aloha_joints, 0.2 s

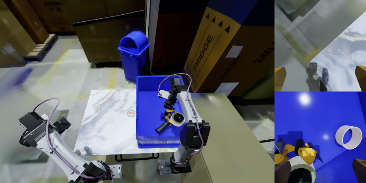R joints -4 102 97 -66 -2 -66, 403 -253 185, 33 2 -94, 84 -46 28, 86. L joints 51 75 90 -74 2 3, 191 456 285, 35 38 -86, 74 -68 0, 94. Camera -47 16 889, 62 -4 -78, -7 -100 -1
[0.892, 1.306, 1.565, -1.288, 0.032, 0.051, 1.00, -0.065, 1.786, 1.700, -1.154, -0.039, -1.156, 0.91]

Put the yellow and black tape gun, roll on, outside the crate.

[0.892, 1.306, 1.565, -1.288, 0.032, 0.051, 1.00, -0.096, 1.778, 1.669, -1.294, 0.033, -1.292, 0.91]
